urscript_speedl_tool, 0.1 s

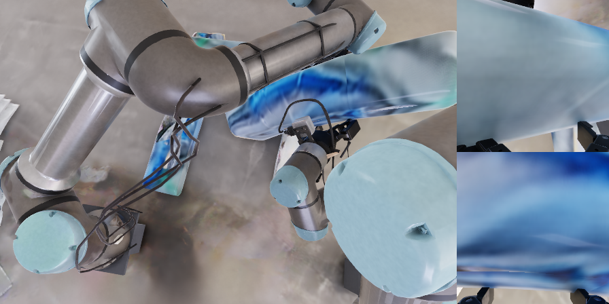R 286 687 283, 58 47 67, 67 -74 -6, 88. L 272 684 394, 9 79 -60, -85 38 37, 87. Camera 937, -2 96 28, 100 2 0

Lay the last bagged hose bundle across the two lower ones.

speedl(in_tool([-0.004, -0.004, -0.010, -0.04, -0.10, 0.03]), a=5) # right
rq_move(0) # right
speedl(in_tool([0.003, -0.009, 0.010, 0.06, 0.07, 0.12]), a=5) # left
rq_move(0) # left
